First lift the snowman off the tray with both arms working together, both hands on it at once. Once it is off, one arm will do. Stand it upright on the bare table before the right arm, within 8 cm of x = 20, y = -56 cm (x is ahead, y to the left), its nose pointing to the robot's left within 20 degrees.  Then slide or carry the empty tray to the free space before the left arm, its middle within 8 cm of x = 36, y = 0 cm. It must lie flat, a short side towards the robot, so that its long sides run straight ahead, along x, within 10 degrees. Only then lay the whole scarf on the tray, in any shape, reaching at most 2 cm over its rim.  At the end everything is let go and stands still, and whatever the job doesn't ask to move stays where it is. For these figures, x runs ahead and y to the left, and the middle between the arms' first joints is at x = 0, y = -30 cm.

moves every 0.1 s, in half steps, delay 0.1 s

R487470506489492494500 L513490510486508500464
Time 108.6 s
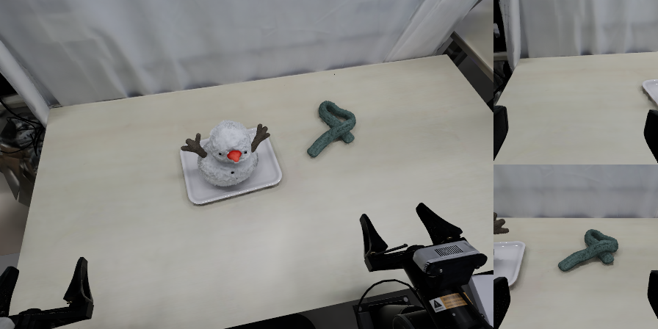C562 R567612288485524596598495517100 L418612265484524596599508515101

R474442514478484487500 L527482522472516500464
R448408537465474479500 L544470543458528500477
R429390558459466474500 L558464559454536497495
R409404580458460470500 L569470581452542495500
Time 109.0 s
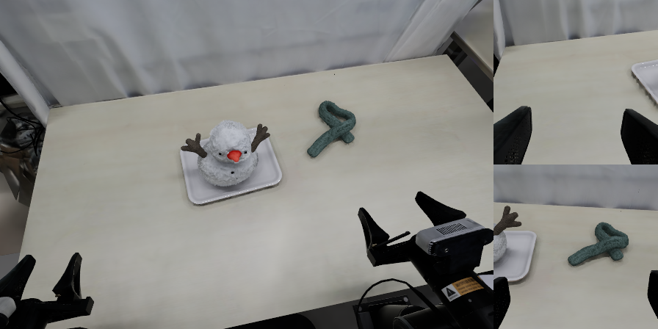C562 R561600292477543588595490529100 L423609270494543590599511501065

R398422590458456470500 L577476596453548493500
R383452596457452473500 L583486611459552488500
R376472599459452476500 L584492618466552485500
R369498596463452478500 L581504621474548484500
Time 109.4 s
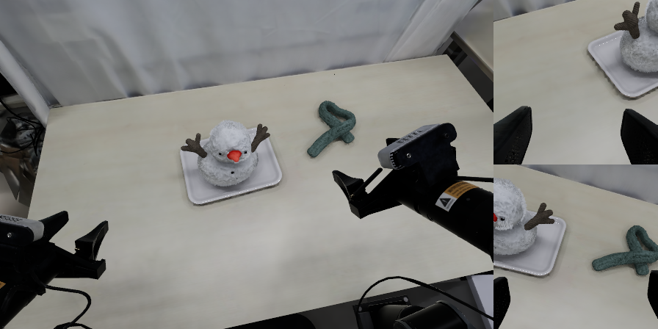C562 R544590308467566567583487554100 L435606287519564575596505472065

R365516591466452481500 L579514623478546483500
R362542583468452483500 L581528623485544480500
R361552577470452483500 L583534623489542478500
R361570564472454486500 L579542619493538477500
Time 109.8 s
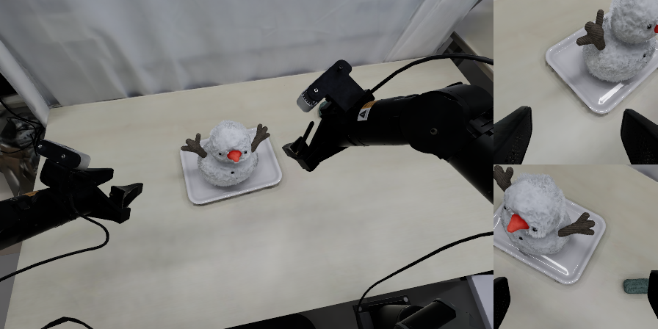C562 R522596323461582542564492576100 L446611308541570559587491451065

R365582555473456488500 L578548615495536477500
R385582540481464491500 L567548595499530478500
R405576528487472494500 L557542577501524480500
R443546514492484499500 L538522544502514486500
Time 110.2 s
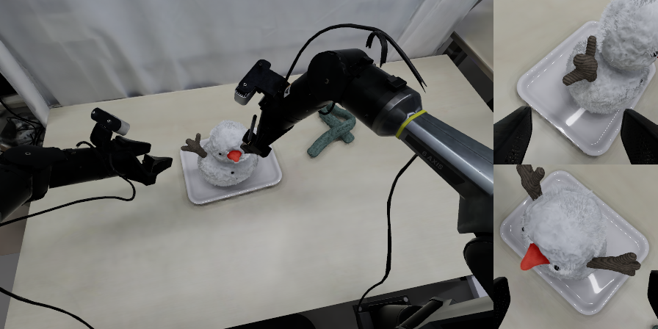C562 R503611331460589522547500588100 L455621325556566550577482438065

R471518508498492502500 L525504520501508490500
R488500502 L518494505501506494500
R492492503 L514492502501504494500
R492492503 L514494502501504494500
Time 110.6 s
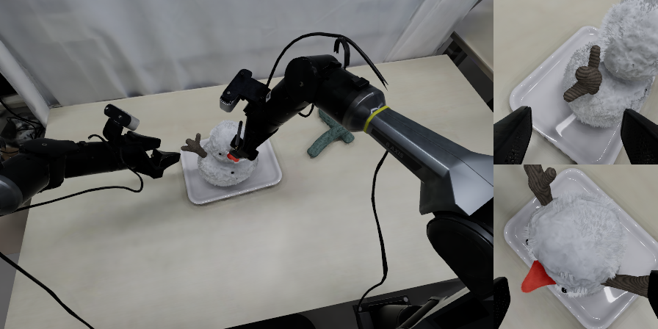C562 R500614331459589519544501590100 L457622327558565549575481436065

R493492503 L512494500
R495494503 L510494499
R496498501 L506496499
L504498501
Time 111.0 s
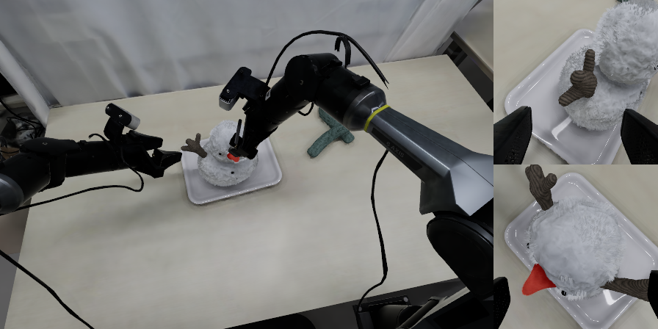C562 R499613332458589519544501590100 L458622327560564548573480435065

hold
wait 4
R487512504 L513506508
R473522508 L526512516500502500500
R464538513 L535522525
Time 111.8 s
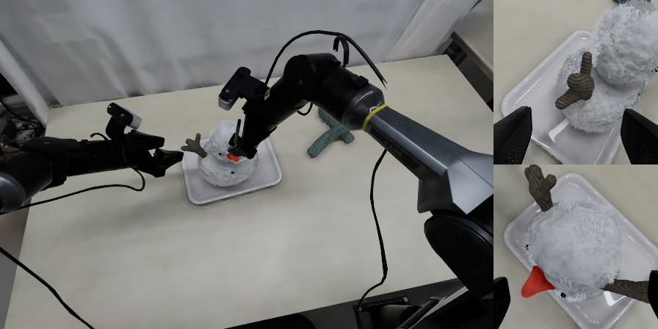C562 R498615332459589518543501590100 L461622328562563547572479434065

R459546516 L536530532
R465552519 L531536535
R468552522 L529538537
R471548520 L525534534
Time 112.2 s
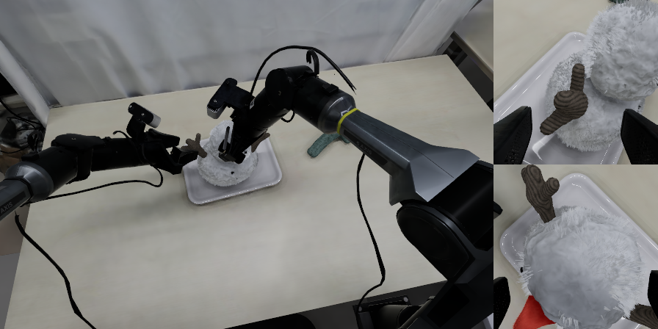C562 R492624334459590518543502590100 L467628332563563546571478433065

R473544518 L522530532
R482524513 L511518522
R489508508 L502510514
R493496505 L495502509
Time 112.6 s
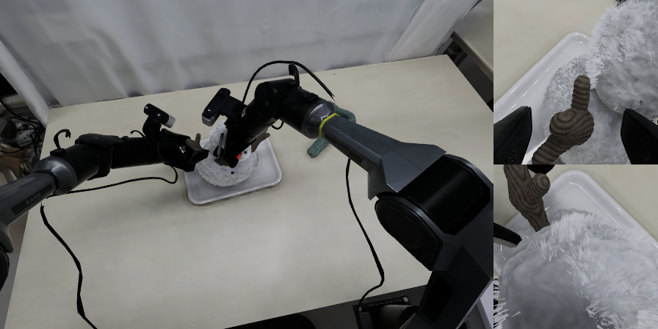C562 R489630336460590518543502590100 L471632335562563546571478433065

R495494505 L493500507
R495494505 L493500507
R495494505 L493500507
R497496504 L495500505
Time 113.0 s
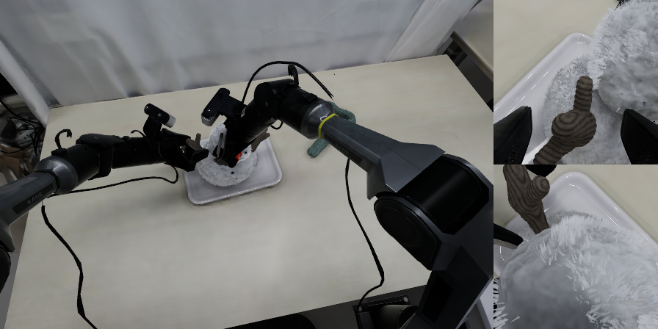C562 R489630336459589519543501590100 L471632336562563547572479434065

R498496502 L496500501
hold
hold
hold
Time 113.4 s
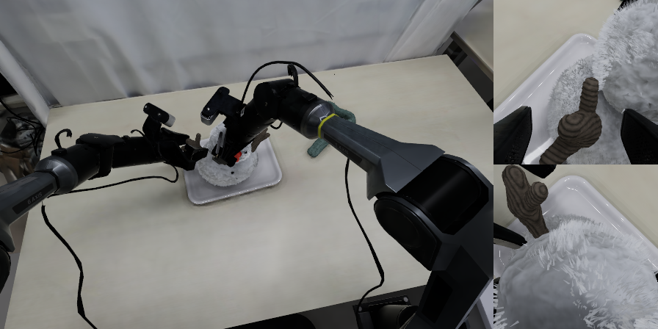C562 R488630336459589519544501590100 L470632336561564547573479434065

R500500500500500500480 L500500500500500500460
R500500500500500500480 L500500500500500500460
R502500500500500498488 L500500500500500500460
R502500500500500498489 L500500498498500500477
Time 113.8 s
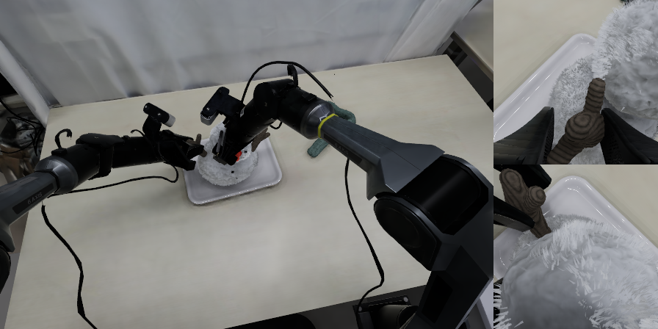C562 R488629336459589519543500590091 L471632336561564547571482432026

R502500498498500500490 L498500500496496499484
R502500498496502501490 L498502502494494497488
R500500498 L498502502494494497488
R499500496 L496500501496496497489
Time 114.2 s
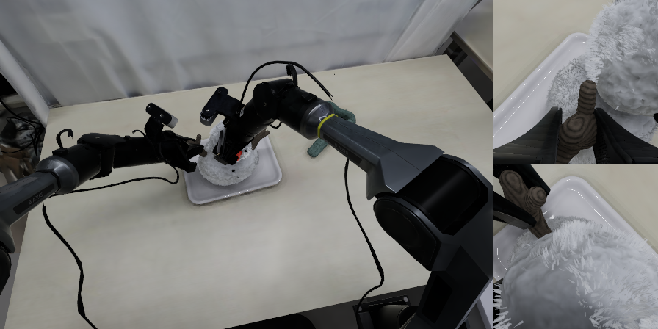C562 R488629336459589520541499591091 L471632336561564547571482432022

R499500496
R499502496
R499502496
R499502496
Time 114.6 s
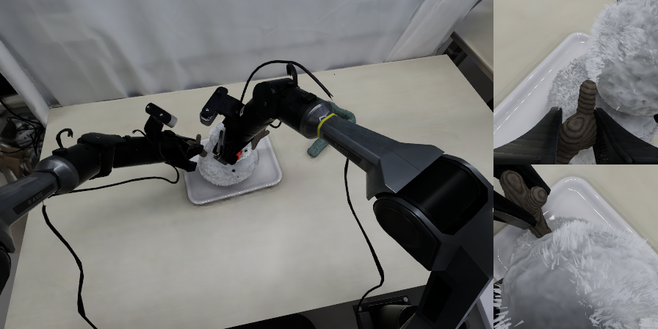C562 R488629336459589520541499591091 L471632335561564547572481433022

hold
hold
hold
hold
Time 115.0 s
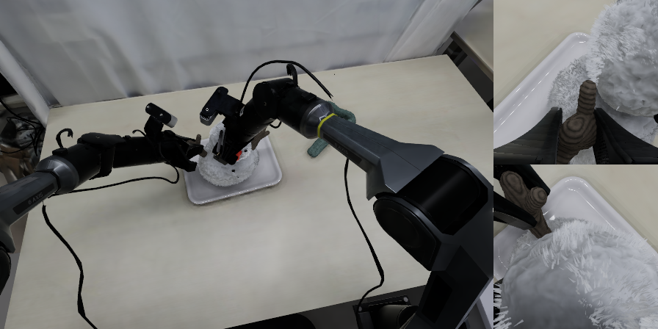C562 R488629336459589519542500591091 L471632335561564546571481433021

hold
R509476493 L508476497
R518452488 L518450490
R544440474500506498490 L543436480500504500490
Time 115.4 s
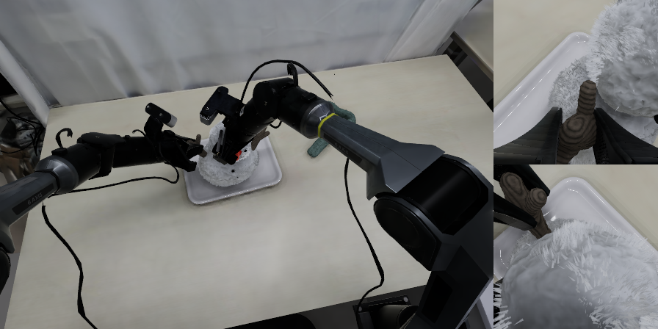C562 R489628335459589518543502590091 L472631335561565546572479434021

R568434466504510499490 L569430472504512501490
R596450454506516499490 L594442465508522501490
R611468444508520497490 L611460458508528501490
R618484441510522498490 L620476455508530501490
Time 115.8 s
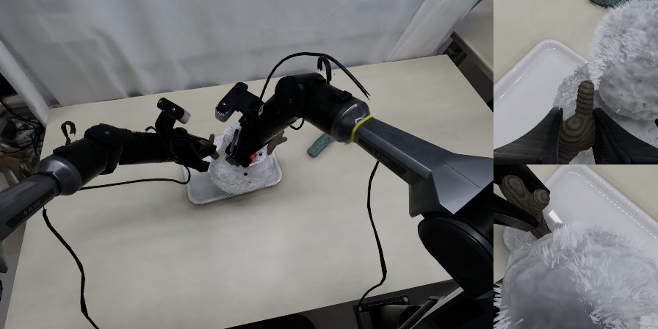C562 R502621327461590519554505584091 L485623328565565539566476429020

R620490443512522498490 L622484455508532501490
R621496445512522498490 L622488457508532501490
R619498445513522496490 L624490458508532501490
R602498454513518496490 L606490465510526501490
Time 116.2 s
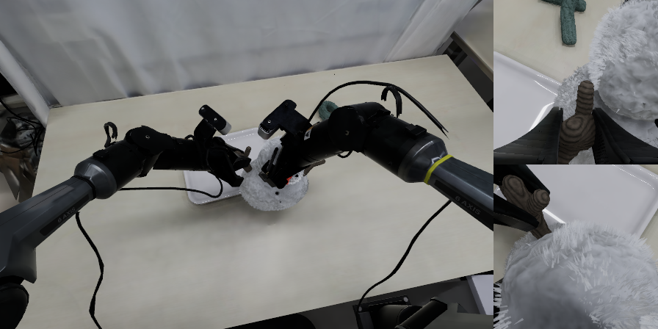C562 R521620315465590526567505574091 L505623319571565527553476418020

R584496464511514496490 L587490472510522501490
R553494486511504496490 L552490488510514501490
R526494500513498496490 L526490500508508501490
R511494506513494496490 L509490505508504501490
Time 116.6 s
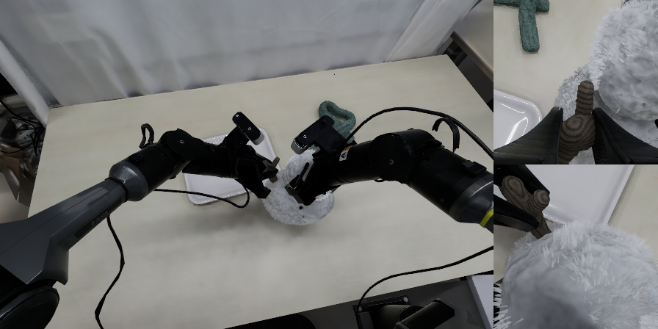C562 R531620310468590529574505568091 L515623315573565521546476414020

R507494507513494496490 L505490505508504501490
R507494509511494496490 L505490505510504501490
R507494509511492496490 L505490507510504501490
R507494509511492496490 L503492507508502501490
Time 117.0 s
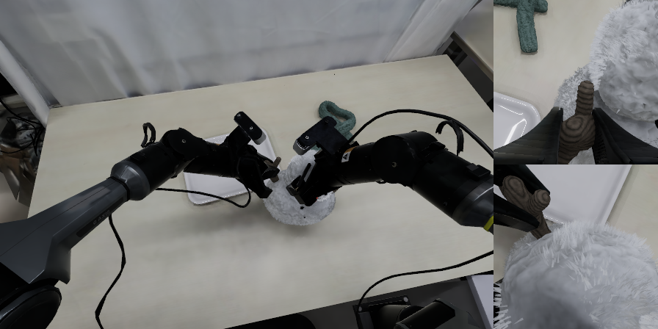C562 R531620310467590530574504568091 L515622316573565521546476414020

R505496507509492495490 L503494505508502501490
R503500505505494497490 L502496500506502501490
R502500500503494496490
hold
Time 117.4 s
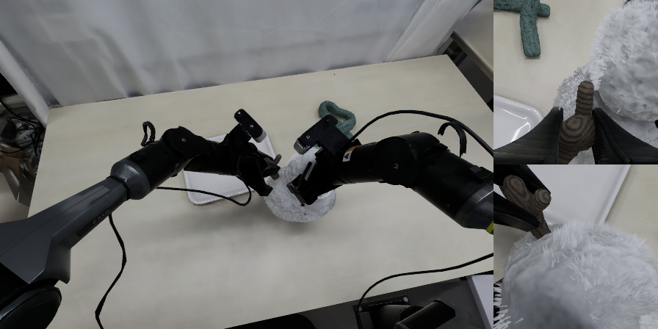C562 R532619311467589533573502568091 L515622316573564522546478414020

hold
hold
hold
hold
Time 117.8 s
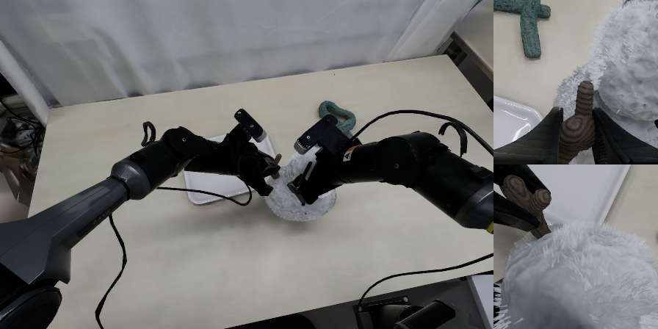C562 R532619311467589533572501569091 L516622317573564523546478414020

hold
L498502498502502500531
L500502498502502500531
L501502496500502500522
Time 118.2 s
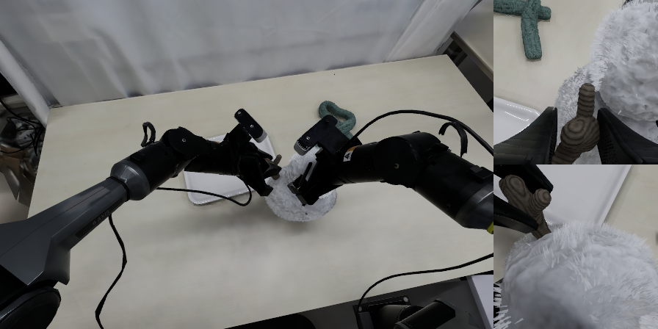C562 R532619310468589532571500571091 L516621317573564525546481413046

L501506492
R497498504 L501506492
R497498504 L501504494
R499498504 L501502496
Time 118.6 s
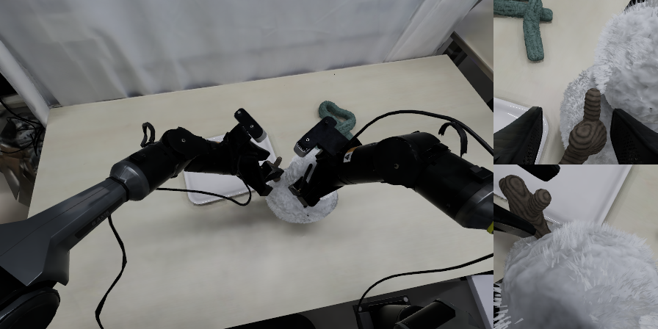C562 R532619310468589532571500571091 L515621317573564524546481413050

R499498504 L485488492
R499498504 L468474487
R508500499502516500490 L450482472495502509500
R517504496502530500490 L437500462493504521500
R528506490504544499490 L438542452489506537500
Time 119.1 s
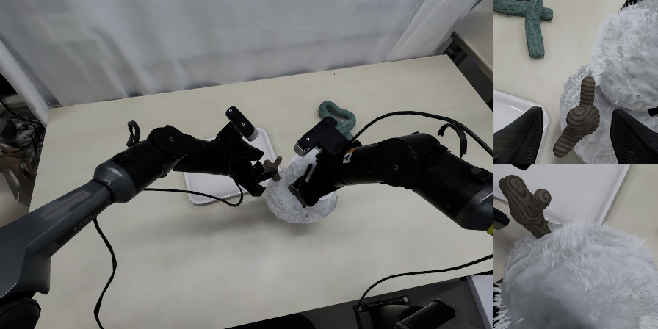C562 R533620310470589534576501566091 L509618314571566523546481413050

R536506487505554497490 L443574449487506547500
R539506485505558497490 L446594454490504553500
R541506486506560499490 L448600456493504558500
R543506484506562499490 L446594466503506561500
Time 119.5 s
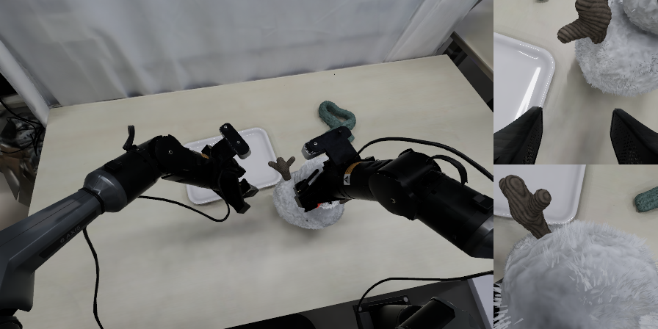C562 R538621307484589542592497540091 L500630306552584517548487413050

R545506482507564497490 L443592477509504562500
R552508479505572495490 L442584493519506561500
R560510475503578492490 L445576504525506560500
R567514473503582492490 L459558514533512553500
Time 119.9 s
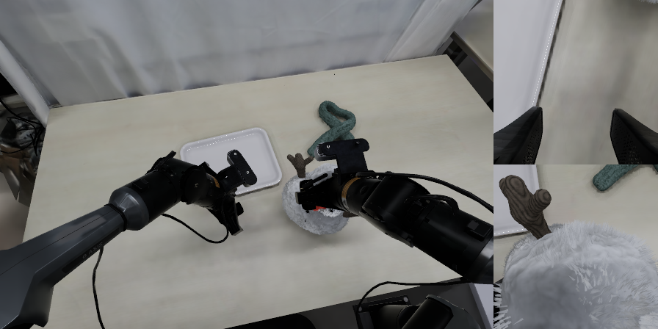C562 R544622304502588548600496503091 L491643302522595521545509411050

R569516472503586492490 L471544520537514548500
R565526473503578490490 L490528525541520538500
R560532475502570488490 L504520527542522532500
R547540483502546488490 L515512524535524521500
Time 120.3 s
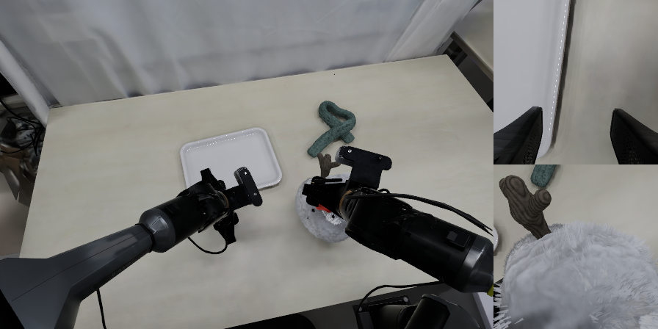C562 R552625299522587545592497460091 L487648304501592539532536412050

R534546489500526488490 L521506519530522515500
R523534495499512490490 L518504513519514509500
R514518498499504492490 L513504506510508503500
R510508499499500494490 L510506503504506501500
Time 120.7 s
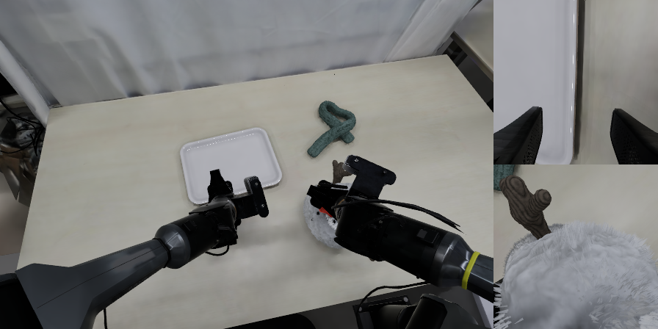C562 R555629298529586543586496450091 L489649307499587550522549416050

R510508499499500492490 L506506501
R510508499497500492490 L506506501
R510508499497500492490 L506506503
R508508497497498493490 L506504503
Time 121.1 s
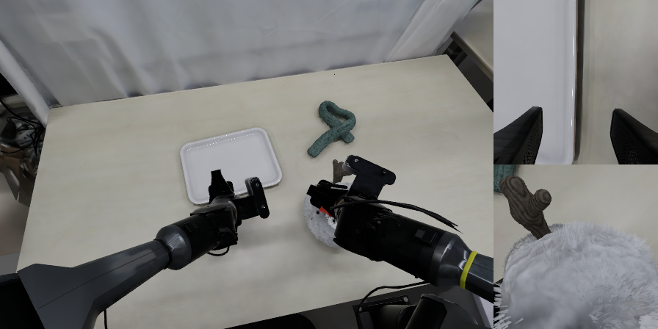C562 R555629298529585543586495450091 L489649307500587550522549415050

R508506497 L504504501
R507506497
R507504497
R505504497
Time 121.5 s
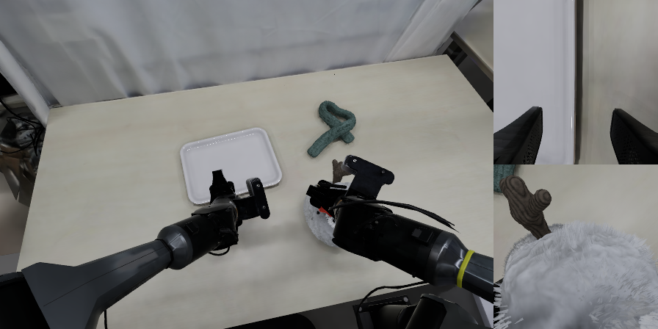C562 R555630299530585543587494451091 L490649307500586550521549415050

R505504497
R505504497
R505502497
R505502497
R503502496
R503502496
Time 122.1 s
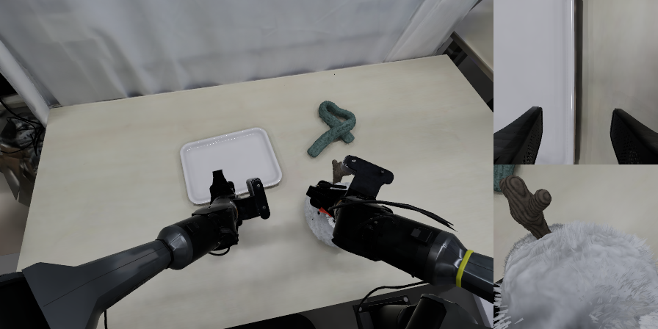C562 R555630299530585543587494451091 L490649307500586550521549415050

R503502496
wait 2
R502500498500502500514 L499506504500500500477
R502500498500502500510 L499512510500500500477
R502500498500502500507 L498518514500500500487
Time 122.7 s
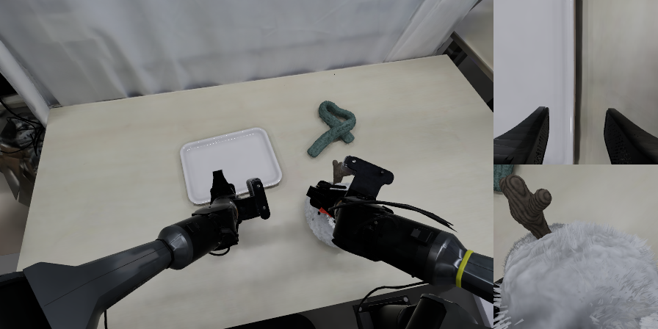C562 R556631298531585542587492451099 L490650307500587550520549415029

R497494504 L497520520
R502470525512500498500 L499518520
R508446544519500493500 L498512524
R518424559528500490500 L501508522
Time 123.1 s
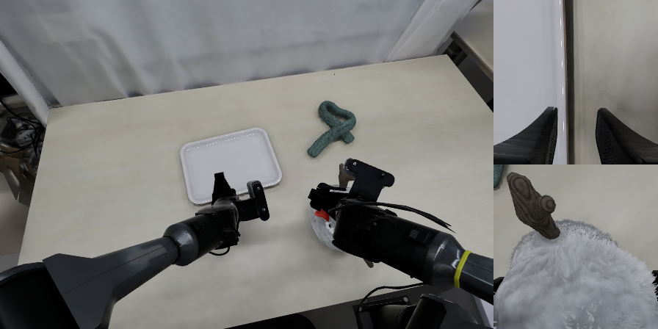C562 R557630298534584543587490451099 L489655308500587549519548414028

R522408570534500487500 L503504523
R524414572526494488500 L503504521
R520422570518488487500 L503504521
R510454570493472491500 L501504520
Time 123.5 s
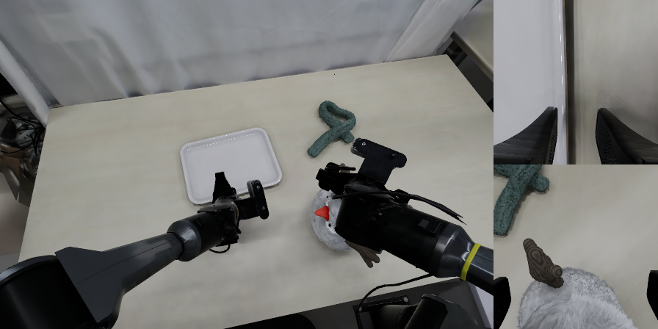C562 R561620307540576551586489450099 L490657309500587549519548414028

R500482571473456494500 L501506522
R490500583466442499500 L501506522
R481508590467434503500 L503506521
R488498607479432505500 L503504521
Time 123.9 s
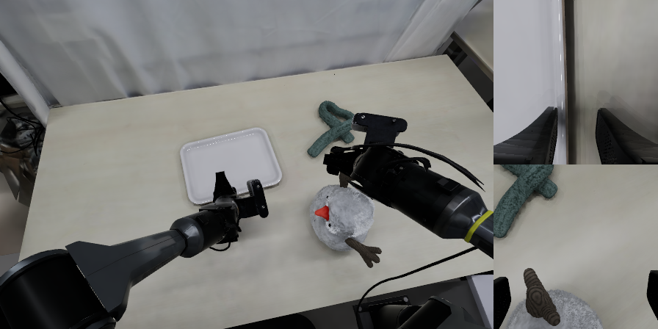C562 R565619317534582545593478470099 L490659311500587549519548414028

R497486619489432504500 L501504520
R512476635496432499500 L501504520
R523472647501432494500 L501504520
R534478655501432490500 L501506520
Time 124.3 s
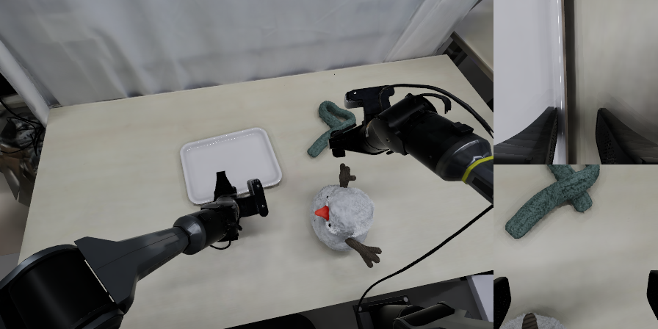C562 R568621336516590541597477511099 L490661312500587550519549415028

R541486658502432488500 L501510520
R540508654496430487500 L498508516
R537528647490428488500 L496508512
R532552628485424492500 L495508507
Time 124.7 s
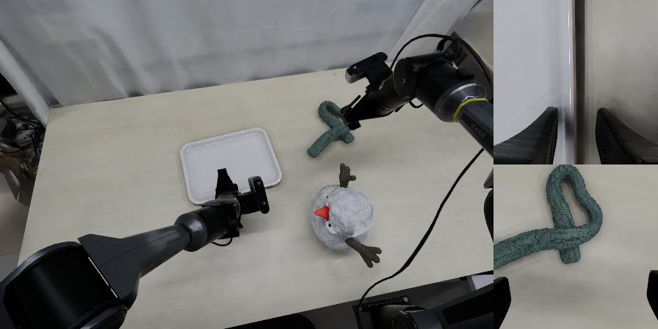C562 R575625360506592539585475547099 L491661314501586551519549415028

R525568615484422496500 L495508507
R519564590490428501500 L495510507
R514554571496438501500 L495510505
R506522543502460502500 L493508503
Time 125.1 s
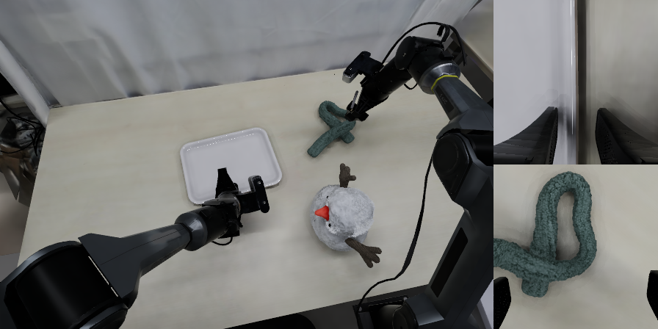C562 R579640374491596526560484579099 L491661314502586551520550415028

R502494529506480501500 L493508503
R499478518508492501500 L493510503
R497472518510498499500 L494508501
R500474516510500499500 L494508499
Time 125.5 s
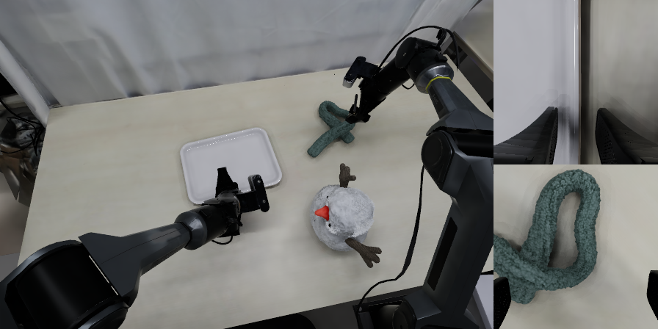C562 R579643376488596524553486584099 L491661315502586551520550416028

R500474516510500499500 L494508499
R500476516510500499500 L494508499
R500480514508500499500 L494508499
R500482512506500501500 L494508499
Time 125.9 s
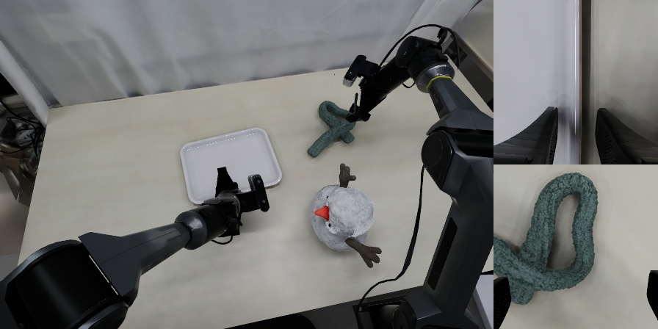C562 R579642377488596526553484584099 L491661315502586551520550416028

R499488508 L494508499
R500494502 L494508499
L494508499
L494508499
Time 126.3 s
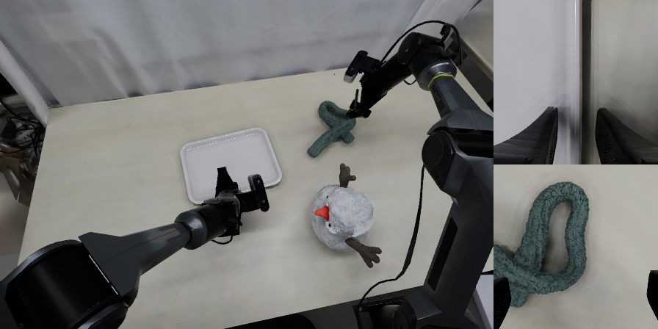C562 R579639378488595528553482583099 L491661315502586551520550416028

R502504498 L494508499
R502504498 L494508499
R500504498 L494508499
L494508499
R500504498 L494508499
L494508497
L496506497
L494506497
L494506497
L494508497
R500502498500500500460 L494510497498500502473
R500502498500500500460 L494512497498500502473
R500502500500500500460 L496508499500500502487
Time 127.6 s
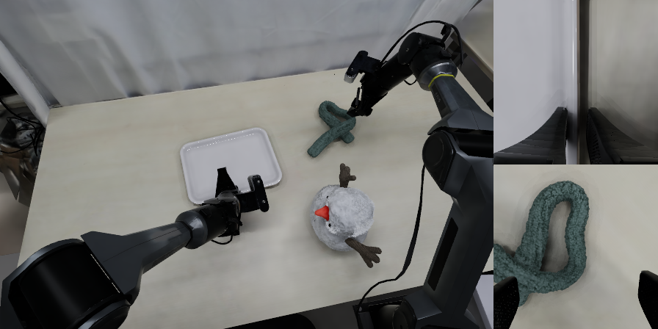C562 R579640377488595527553483583067 L491662315502586551520550415011

R500498502502500498472 L497506495500500502491
R499496504502500498485 L497506495498500502491
R500496502502500500495 L497506495498500502491
R497508506 L486500484498484502491
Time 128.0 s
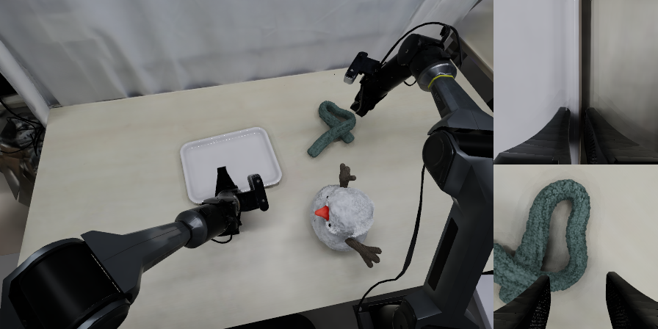C562 R579640377488595528553483583039 L491662316502586551520550416011

R494520511 L476494474498470502491
R491536517 L457494463498448502491
R489552521500498500500 L442494455498430502491
R489554521 L426494455498420502491
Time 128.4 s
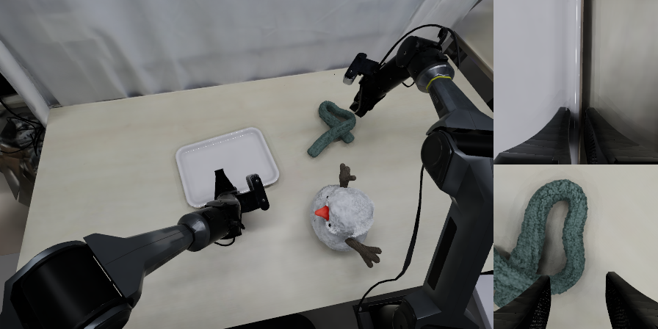C562 R579644379488595528553482583039 L488662313494586551534550420011

R489548519 L420494456498416502491
R487536516 L419494460498414500491
R488530514 L419494462500414500491
R490528513 L420492468500414500491
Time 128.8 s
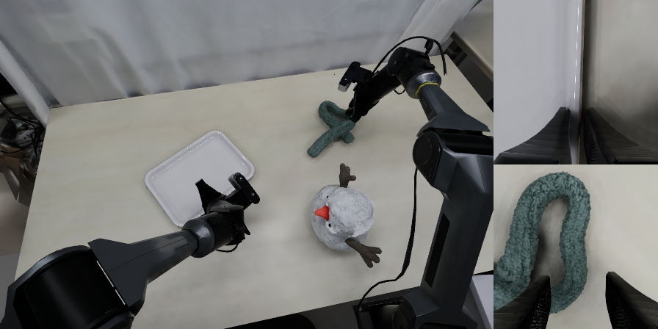C562 R579651381488595528553483583039 L477662308473586544561551439010

R490530513 L417492476500414498491
R490532511 L412492481500414498491
R490532511 L407492484500414498491
R490532511 L403492486500414498491
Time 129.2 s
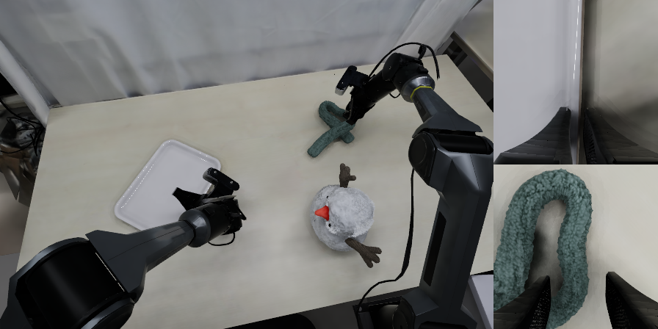C562 R579655381488595528553482583039 L466661306458585531579551466010

R491532509 L401494487502416498492
R491530509 L411494487502428500492
R491530509 L423492489500438500492
R491524505 L453494489500460500492
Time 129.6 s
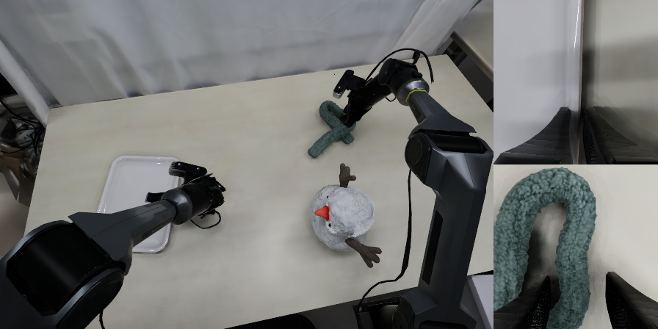C562 R578659383488595529553482583039 L449661306449585512586551503010

R492518503 L477494491500476498492
R492510503 L495492491500488498492
R492508503 L499492492500492498492
R492508503 L499492492500492498492
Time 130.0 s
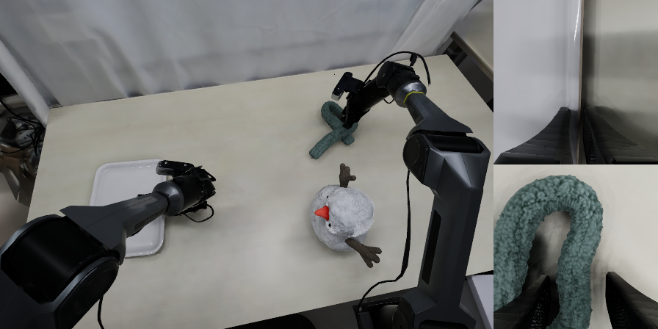C562 R578661383488595528553482583039 L447661305448585508585551508009

R492508503 L499492492500492498492
R493506503 L499494494500492498492
R496502501 L501494494500494500492
L503494496
